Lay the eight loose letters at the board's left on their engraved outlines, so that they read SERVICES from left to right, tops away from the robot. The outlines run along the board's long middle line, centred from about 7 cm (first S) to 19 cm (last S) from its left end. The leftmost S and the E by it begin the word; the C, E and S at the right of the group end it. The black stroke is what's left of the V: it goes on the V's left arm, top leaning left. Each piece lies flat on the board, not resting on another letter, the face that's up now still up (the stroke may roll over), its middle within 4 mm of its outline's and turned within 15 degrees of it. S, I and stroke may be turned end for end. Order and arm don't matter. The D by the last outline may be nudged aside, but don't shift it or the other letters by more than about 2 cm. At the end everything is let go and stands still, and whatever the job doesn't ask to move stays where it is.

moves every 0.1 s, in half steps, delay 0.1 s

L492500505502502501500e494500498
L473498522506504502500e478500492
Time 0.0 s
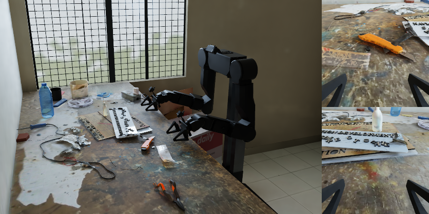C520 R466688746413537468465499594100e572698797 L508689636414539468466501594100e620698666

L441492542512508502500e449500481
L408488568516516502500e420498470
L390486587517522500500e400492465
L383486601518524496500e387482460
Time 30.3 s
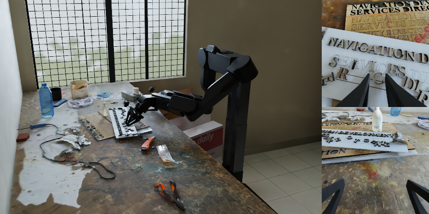C520 R466688746413537468465499594100e572698797 L445692681438573471456499590025e536655658

L500500500502500501486
L500500500502500501486
L501500498500500500493
hold
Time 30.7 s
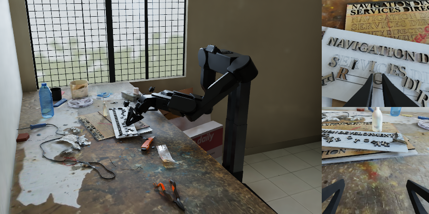C520 R466688746413537468465499594100e572698797 L445692681438573471456499590014e536655658

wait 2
L497492497499500502507
L493486495
L489480494499500504500
L486470492
L486468492
L482464491498500506500
L485466490498506506500
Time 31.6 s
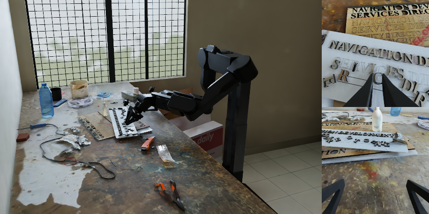C520 R466688746413537468465499594100e572698797 L444689680438573471457498590014e536654657

L487470489499512504500
L486472486499520502500
L484476475500524500500e505474448
L487486467499518502500
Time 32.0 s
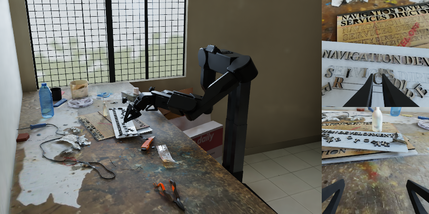C520 R466688746413537468465499594100e572698797 L442687683435573481469497595014e536652655

L487490472497514503500
L494500487497508501500
L497502490
L498502489
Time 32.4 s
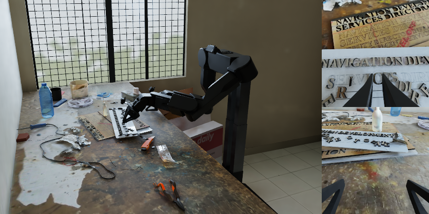C520 R466688746413537468465499594100e572698797 L441687681433573487478497598014e537651650

L497504490
L498506493
L498508493
L499508491
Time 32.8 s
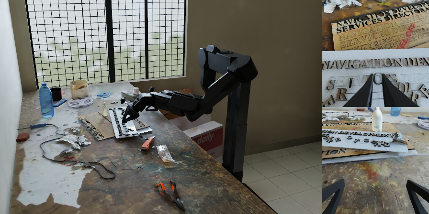C520 R466688746413537468465499594100e572698797 L440687681432572487478497598014e537651650

L500506487
L501504492
L501504492
L500504494
L500504494
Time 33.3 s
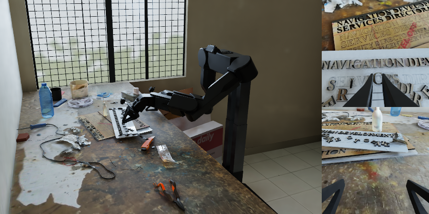C520 R466688746413537468465499594100e572698797 L440687680432572486478498598014e537651650

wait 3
L501500503
L502500507
L502504507
L504506506
L505510504
L504510506
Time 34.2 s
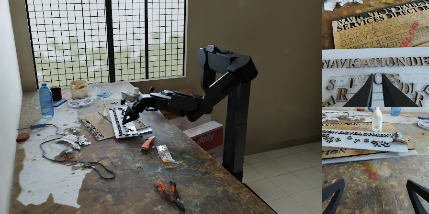C520 R466688746413537468465499594100e572698797 L440689680432572486478498597014e537651650

L503506503
L501506503500498500500
hold
L500502504
